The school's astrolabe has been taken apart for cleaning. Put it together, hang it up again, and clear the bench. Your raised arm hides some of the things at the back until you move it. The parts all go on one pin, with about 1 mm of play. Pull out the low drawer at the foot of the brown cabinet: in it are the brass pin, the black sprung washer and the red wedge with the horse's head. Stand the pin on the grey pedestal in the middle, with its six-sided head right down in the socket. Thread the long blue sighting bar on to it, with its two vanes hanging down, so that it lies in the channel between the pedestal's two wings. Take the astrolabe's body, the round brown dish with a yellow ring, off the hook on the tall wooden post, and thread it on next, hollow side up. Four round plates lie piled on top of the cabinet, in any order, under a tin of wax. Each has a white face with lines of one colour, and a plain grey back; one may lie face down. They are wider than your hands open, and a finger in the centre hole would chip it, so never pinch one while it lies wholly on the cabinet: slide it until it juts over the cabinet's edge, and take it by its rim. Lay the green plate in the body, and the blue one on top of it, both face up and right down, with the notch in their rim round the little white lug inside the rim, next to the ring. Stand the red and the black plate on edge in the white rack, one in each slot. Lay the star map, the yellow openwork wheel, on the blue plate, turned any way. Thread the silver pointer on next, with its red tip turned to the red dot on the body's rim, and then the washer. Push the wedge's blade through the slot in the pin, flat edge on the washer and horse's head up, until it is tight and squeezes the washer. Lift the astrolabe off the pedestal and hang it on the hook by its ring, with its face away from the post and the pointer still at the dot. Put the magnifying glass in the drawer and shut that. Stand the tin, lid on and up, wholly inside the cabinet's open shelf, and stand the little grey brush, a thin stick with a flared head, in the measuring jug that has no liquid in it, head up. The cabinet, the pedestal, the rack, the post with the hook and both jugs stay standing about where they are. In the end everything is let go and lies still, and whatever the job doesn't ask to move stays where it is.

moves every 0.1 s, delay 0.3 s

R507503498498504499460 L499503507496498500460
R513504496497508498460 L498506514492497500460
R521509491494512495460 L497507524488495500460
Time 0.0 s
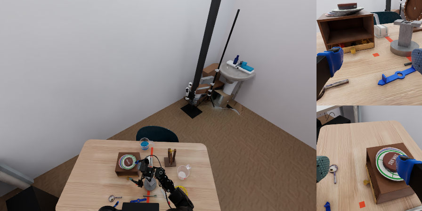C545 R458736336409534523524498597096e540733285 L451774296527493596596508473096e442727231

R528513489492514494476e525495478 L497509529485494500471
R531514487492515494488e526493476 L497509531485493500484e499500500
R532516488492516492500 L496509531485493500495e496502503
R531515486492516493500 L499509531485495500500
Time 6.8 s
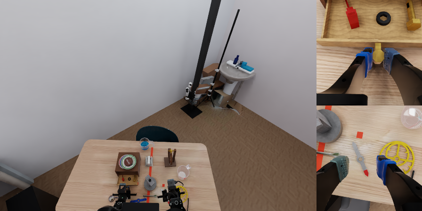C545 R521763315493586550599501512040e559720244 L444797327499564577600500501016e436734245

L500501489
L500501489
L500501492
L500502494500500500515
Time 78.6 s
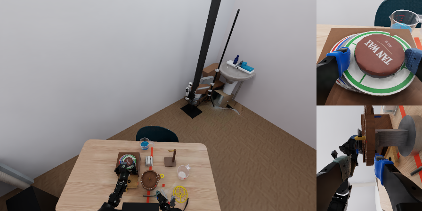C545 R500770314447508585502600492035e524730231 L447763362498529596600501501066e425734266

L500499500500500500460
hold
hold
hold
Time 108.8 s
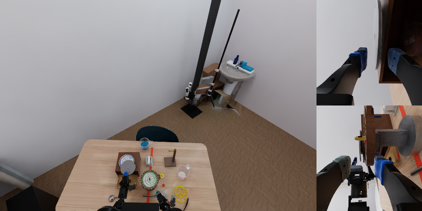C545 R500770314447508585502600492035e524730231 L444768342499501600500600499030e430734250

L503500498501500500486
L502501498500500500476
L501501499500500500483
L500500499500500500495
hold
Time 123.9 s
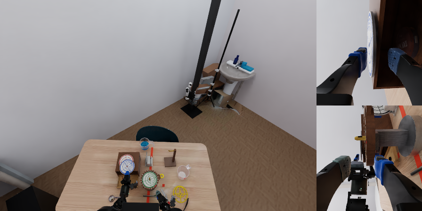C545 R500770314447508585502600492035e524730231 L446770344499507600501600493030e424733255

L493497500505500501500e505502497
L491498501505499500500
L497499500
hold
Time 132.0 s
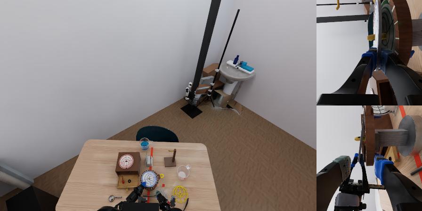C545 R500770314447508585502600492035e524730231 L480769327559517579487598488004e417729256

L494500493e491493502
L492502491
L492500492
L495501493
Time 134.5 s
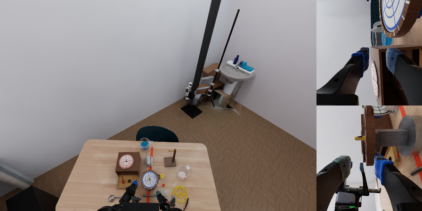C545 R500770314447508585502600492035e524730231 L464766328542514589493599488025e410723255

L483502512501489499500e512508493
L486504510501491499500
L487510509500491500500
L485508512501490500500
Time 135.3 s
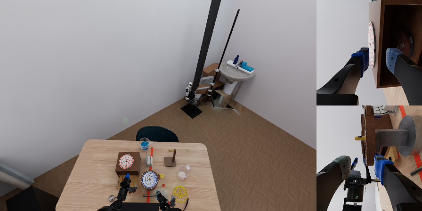C545 R500770314447508585502600492035e524730231 L448768340510512599499599488025e417728254

L496503506501496500500
L497505505500497500500
L496503506501497500500
L496502505501497500500
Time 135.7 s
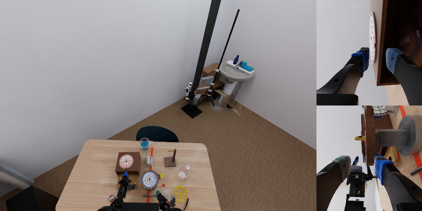C545 R500770314447508585502600492035e524730231 L444769343503509600499600491025e420731255

L498500504
L500499502
hold
hold
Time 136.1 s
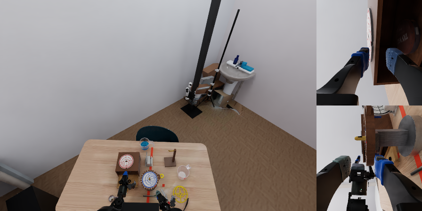C545 R500770314447508585502600492035e524730231 L443771344500509600499600491025e422732256

hold
L501501512
L501501524
L502498533
L501497536
L501497534
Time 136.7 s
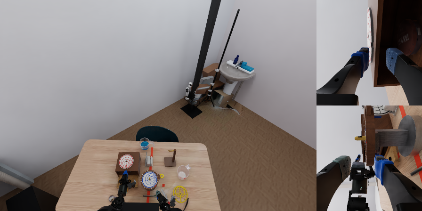C545 R500770314447508585502600492035e524730231 L443771348499509600499600491025e423733259

L501497532e515505522
L502502520e514505514
L501508508
L502512501
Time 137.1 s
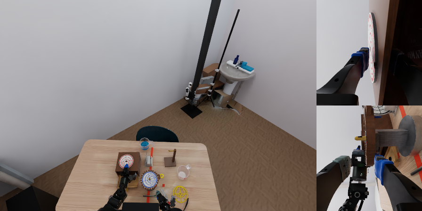C545 R500770314447508585502600492035e524730231 L442771359499509600499600491025e426735266

L502513500
L502511493
L501510486497499500500
L501508481496499500500
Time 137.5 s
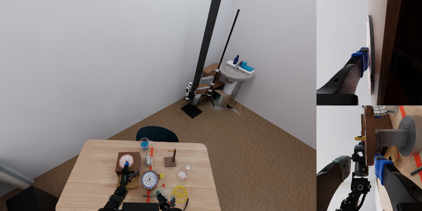C545 R500770314447508585502600492035e524730231 L442773363499505600500600495026e430736270

L501508478497501500500
L501509477497501501500
L499509477497500501500e501500479
L500508477497500501500e501500479
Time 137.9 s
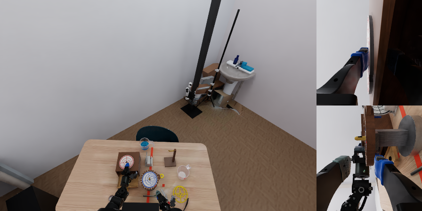C545 R500770314447508585502600492035e524730231 L444773360498505600502600495026e430736268

L498509477496500500500
L501504484496501500517
L500500490497500501517
L498494495498500501510
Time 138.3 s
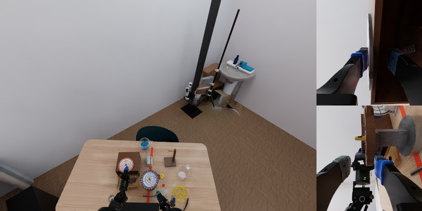C545 R500770314447508585502600492035e524730231 L443773352499504600501600496026e429736261

L500490498
L498494491
L498499485
L499503484
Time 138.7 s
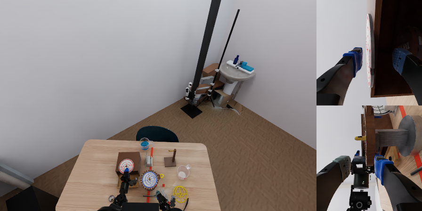C545 R500770314447508585502600492035e524730231 L444772350499508600500600492043e428735258

L498501487501500500487
L497500489502500500487
L496501490501500500492
L496501491501500501500
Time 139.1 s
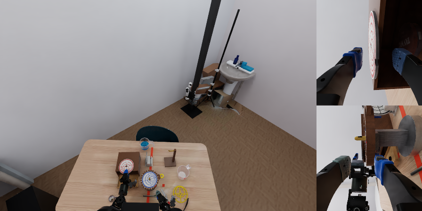C545 R500770314447508585502600492035e524730231 L444770346499507600501600493038e427734254

L497500494
L496500497503500500500
L493498499505500500500
L494501499503500501500
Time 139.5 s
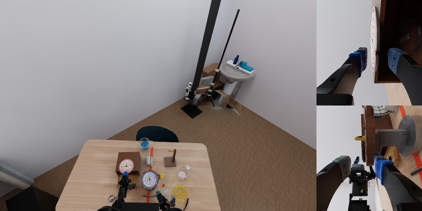C545 R500770314447508585502600492035e524730231 L443770343499505600501600495030e426733253

L497501500e505502498
Le505502498
hold
L502501499
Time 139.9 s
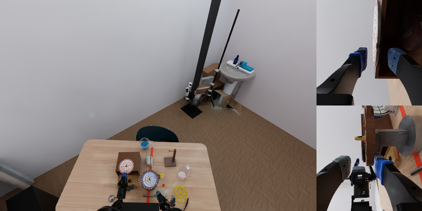C545 R500770314447508585502600492035e524730231 L441770343499500600500600500030e426733252

L502501499
hold
hold
hold
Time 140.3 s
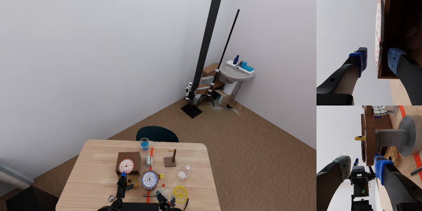C545 R500770314447508585502600492035e524730231 L440769343498499600500600501030e426733252

L499501501500505500492
L498501503500510500492
L495500506500510501489
L493497509501509501493
L495496509502508501500e497500506
L495497506502504501483e502501502
L494497504501500500483
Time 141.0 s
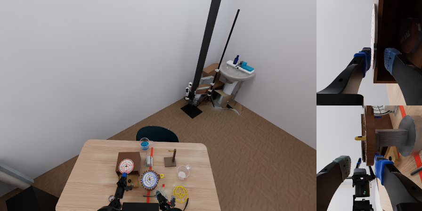C545 R500770314447508585502600492035e524730231 L441771344512501599501600499017e424733254

L500498502500500499495
hold
hold
hold
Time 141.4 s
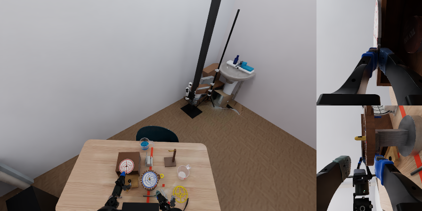C545 R500770314447508585502600492035e524730231 L439770345516500599500600501004e423732255

hold
hold
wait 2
R504503499498499496482 L500489495
R509505499497497491482 L500478489
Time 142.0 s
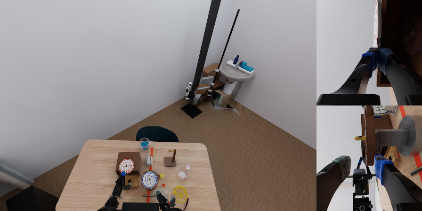C545 R500770314447508585502600492035e524730231 L439770345516500599500600500004e423732255

R515507497497496486489 L511471491500500494497
R519508496496495482500 L519473496497500488497e504498484
R514506496497497488500 L516480499499501491497e508501490
R514505496498497488500 L519482503500500488497
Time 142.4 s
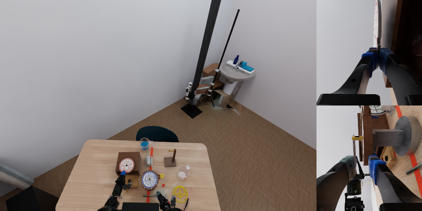C545 R502772313445515582512599490018e526730230 L441763344516501599503600498004e422731251

R516509495496495485500 L525485507496499485497
R514505497497497489500 L521484507499499488497
R514505497498496488500e502498498 L523483508500499487497
R515508496497495484500e503497498 L527483510498499484497
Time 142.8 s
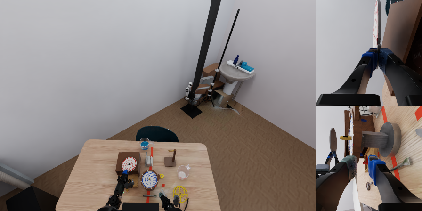C545 R507775312445530578531594486018e529728229 L449758345516505599519598492004e424731249

R514505498497498489500 L524483509500500488497
R513505497497497489500 L523483510499499488497
R518508496496495484500 L527485512496499484497
R514505498497496488500 L523483509499500487497
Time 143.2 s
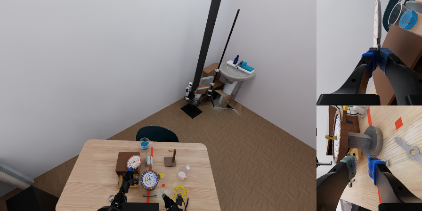C545 R512777311448541575546587484018e531727228 L458753348516505598535593489004e429734250

R514505498498496488500 L522484511498499488497
R516508496496495484500 L525487513494498485497
R521509495495495481500 L532485516493498482497
R521508496496494481500 L531484517493498482497
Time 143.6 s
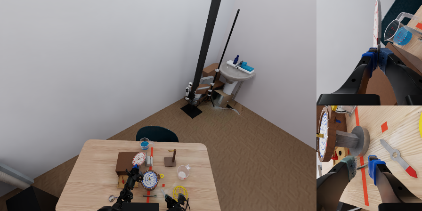C545 R518780310452553570561577484018e534726228 L466750351516511598549585482004e436737254

R521509495496494481500 L527489516490497484497
R521509495496494481500 L524493516489497485497e514503525
R521508496495494481500 L521497515489496486497e509501527
R521508496495495481500 L518499515489496488497
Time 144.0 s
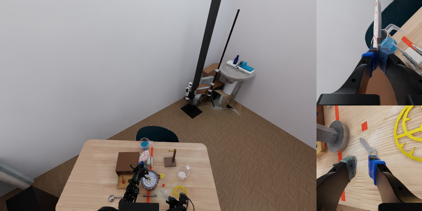C545 R526785307463569563580557485018e538725228 L477748356517522596567569473004e444739260

R520508496496494481500 L515502514488495488497
R519509496496494482500 L515503513487495487497
R519509496495494482500 L511506512487493488497e509497523
R520509496495494481500 L510507512487492488497e504496524
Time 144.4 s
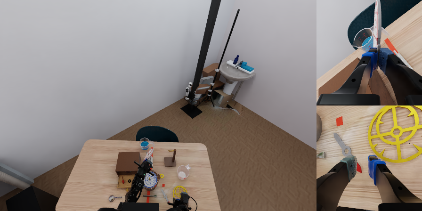C545 R534788306477579557592536487018e541724229 L484749360517535592578552466004e448739268

R517507497496495484500 L508508512488492490497
R514505498497495487500 L504509512488490491497
R508503499498497493500 L505509510488489490497
R503501500 L503509509488488491497
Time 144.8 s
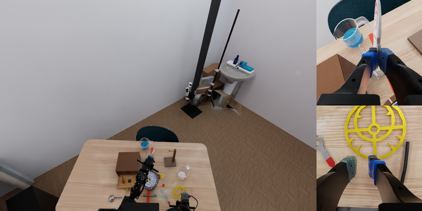C545 R542792304496587550599508494018e543723230 L488754364515553584589529465004e454738276

L500509509489487493497
L500508508491487494497
L500504506495492496497
L499503505496493498497
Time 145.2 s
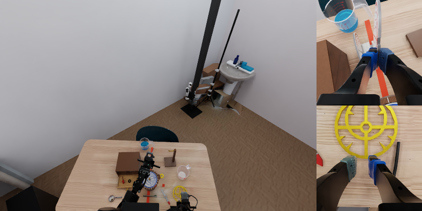C545 R544792303500588548600502496018e544723231 L489759367510564576596513476004e456736282

L498505504495491498497e496495513
L498505504495491497497e497494514
L497502505497494499497
L494504505497492499497
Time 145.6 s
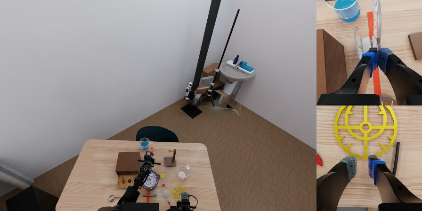C545 R544792303500588548600502496018e545723231 L489762368505571570599505488004e456734287

L495505504496491498497
L497505503496492498497
L500500503499496499497
L501498502
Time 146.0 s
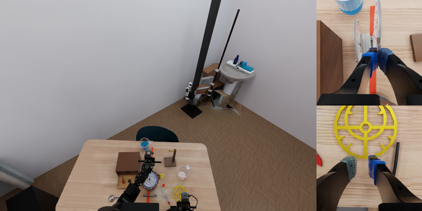C545 R544792303500588548600502496018e545723231 L487765369499576565600502499004e456732291

hold
hold
hold
hold
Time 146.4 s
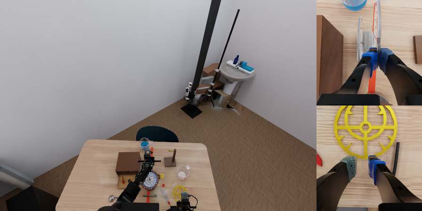C545 R544792303500588548600502496018e545723231 L487765370498577564600501502004e456731292

hold
hold
hold
L501505499
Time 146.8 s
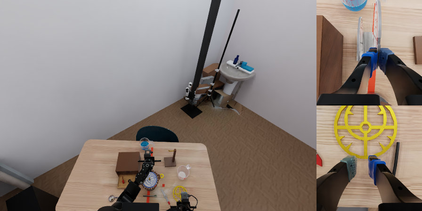C545 R544792303500588548600502496018e545723231 L487765370498577564600501503004e456731292

L503509498
L503515498
L502517498
L499514499
L500511499
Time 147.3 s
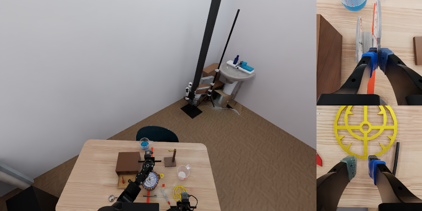C545 R544792303500588548600502496018e545723231 L488767370498576565600500503004e456731292

L500509499
L500509499
L500508500
L500508500
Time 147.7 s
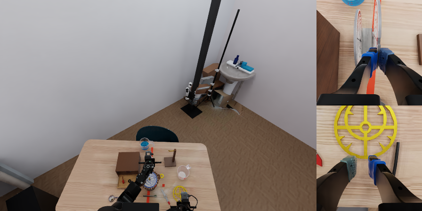C545 R544792303500588548600502496018e545723231 L488772370497576565600501503004e456731292

L500507500
L500506500
L500503500
hold
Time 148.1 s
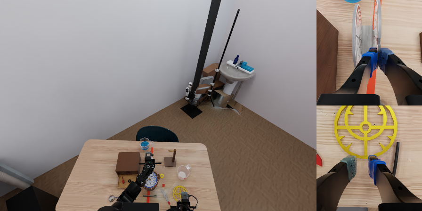C545 R544792303500588548600502496018e545723231 L488775370497576564600501503004e456731293

L500500500500501501514
L500500500500501501510
L500500500500501500507
hold
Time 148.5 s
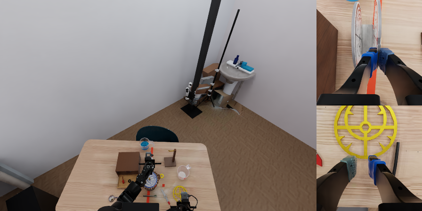C545 R544792303500588548600502496018e545723231 L488776370497576564600501503005e456731293

hold
hold
hold
hold
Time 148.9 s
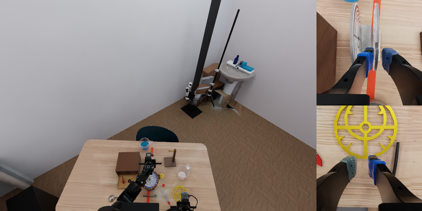C545 R544792303500588548600502496018e545723231 L488776370498576565600501502013e456731293

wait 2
R501507505 L500490492
R502513511 L500480485
R502514512 L493479478
R500511510 L482485472
R499509507 L478489471
R499509505 L475492471
R499509504 L474494471e485510468
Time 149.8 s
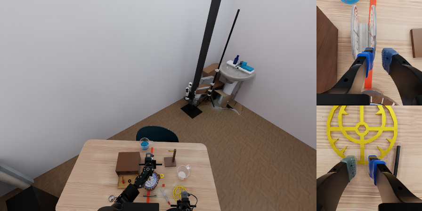C545 R545798306501588547600501496018e544726235 L488767363500576565600499501013e450734288

R498510503 L471496470e489510463
R497507502 L481501477497498500500
R497505499 L482501476
R498503497 L477496475
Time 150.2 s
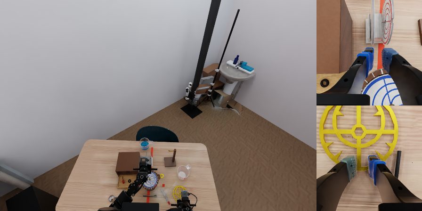C545 R546800308501588548600500497018e544728237 L480762354499575566600500500013e443737281

R498503497 L472494471e491502462
R498503497 L479498479e502503467
R498503496499500500482 L481500476498497499500
R498503496498500500482 L483498474
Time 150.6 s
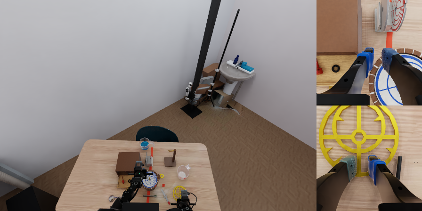C545 R546801309501587549600500497018e544729238 L471759344499575566600502500013e438738270

R498503496498501501493 L481496475
R498503497498501501495 L482499479e496496473
R498502497499500501495 L488500485e503497479
R498503497499500500495 L490501487
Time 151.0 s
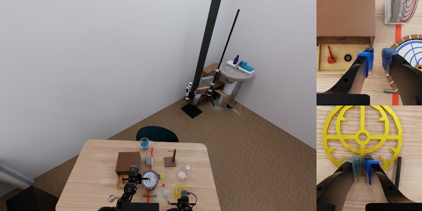C545 R546801309502587550600500497006e544729238 L465758337499575566600499502013e437738260

R498503496 L492499489
R498502496 L492498491
R498502496 L493499492
R498503496 L494500493e502497489
